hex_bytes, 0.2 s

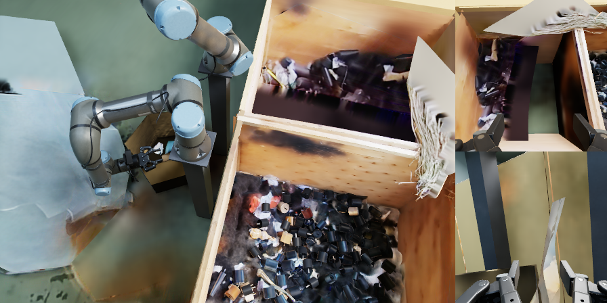R -360 1700 822, 96 -5 26, 27 11 -96, 56. L 342 882 1094, 47 88 -11, -23 0 -97, 87. Camera 2229, 0 90 44, 100 0 0

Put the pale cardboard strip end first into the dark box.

8847DC6F98286738045AC800800800800800800010
